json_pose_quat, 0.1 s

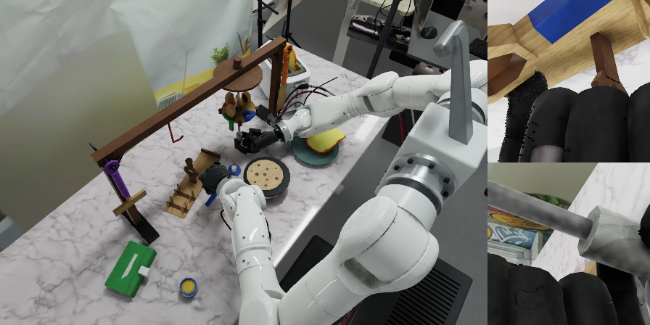R 577 -103 50, 87 11 -48, 5 -99 -13, 19, tips 23 -138 206, 32 -151 190, 12 -122 113, 25 -126 115, 25 -115 98. L 481 108 90, 2 -43 -90, 100 4 0, 28, tips -14 147 191, -3 175 194, -8 130 109, -4 126 98, 9 126 85. Camera 41 551 1052, 36 -46 -81, -79 -61 0
{"right": {"position": [0.577, -0.103, 0.050], "rotation": [0.070, -0.861, 0.013, -0.504], "gripper": 0.019, "thumb": [0.023, -0.138, 0.206], "index": [0.032, -0.151, 0.190], "middle": [0.012, -0.122, 0.113], "ring": [0.025, -0.126, 0.115], "little": [0.025, -0.115, 0.098]}, "left": {"position": [0.481, 0.108, 0.090], "rotation": [0.160, 0.674, 0.704, -0.155], "gripper": 0.028, "thumb": [-0.014, 0.147, 0.191], "index": [-0.003, 0.175, 0.194], "middle": [-0.008, 0.130, 0.109], "ring": [-0.004, 0.126, 0.098], "little": [0.009, 0.126, 0.085]}}

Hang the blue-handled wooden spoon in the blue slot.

{"right": {"rotation": [0.070, -0.861, 0.012, -0.504], "gripper": 0.000, "thumb": [0.022, -0.138, 0.206]}, "left": {"position": [0.485, 0.087, 0.118], "rotation": [0.223, 0.654, 0.693, -0.203], "gripper": 0.000, "thumb": [-0.015, 0.147, 0.191]}}
